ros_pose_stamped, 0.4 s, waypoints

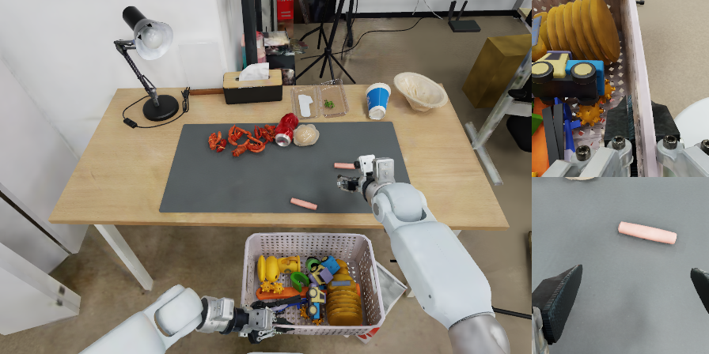R 606 -221 99, 78 10 -62, 14 -99 1, 81. L 214 -29 -18, 4 -82 -57, -99 3 -10, 4. Camera -3 -14 863, 62 5 -78, 2 -100 -5
right_pose: {position: {x: 0.6059, y: -0.2215, z: 0.0994}, orientation: {x: -0.898, y: -0.065, z: -0.434, w: 0.027}}
right_gripper: {position: 0.0810}
left_pose: {position: {x: 0.2143, y: -0.0293, z: -0.0177}, orientation: {x: 0.602, y: -0.651, z: 0.353, w: 0.299}}
left_gripper: {position: 0.0038}

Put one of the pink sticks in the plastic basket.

right_pose: {position: {x: 0.6418, y: -0.2254, z: 0.0982}, orientation: {x: -0.897, y: -0.044, z: -0.439, w: 0.018}}
right_gripper: {position: 0.0914}
left_pose: {position: {x: 0.2142, y: -0.0295, z: -0.0177}, orientation: {x: 0.601, y: -0.651, z: 0.354, w: 0.299}}
left_gripper: {position: 0.0000}
